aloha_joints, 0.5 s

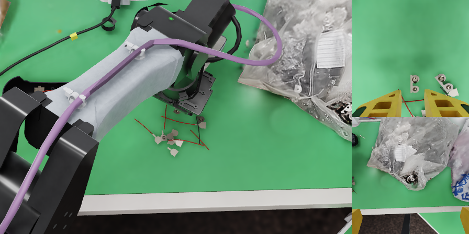R joints -13 78 98 -83 -6 -10, 277 -277 308, 46 -1 -89, -2 -100 -1, 93. L joints -36 118 87 -52 -2 -5, 339 -4 38, 12 -3 -99, -51 -86 -3, 18. Camera 18 1 856, 33 0 -94, -3 -100 -1
[-0.621, 2.063, 1.512, -0.904, -0.041, -0.087, 0.19, -0.224, 1.356, 1.714, -1.455, -0.097, -0.175, 1.00]

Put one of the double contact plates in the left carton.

[-0.620, 2.069, 1.503, -0.907, -0.024, -0.077, 0.18, -0.224, 1.356, 1.714, -1.455, -0.097, -0.175, 1.00]
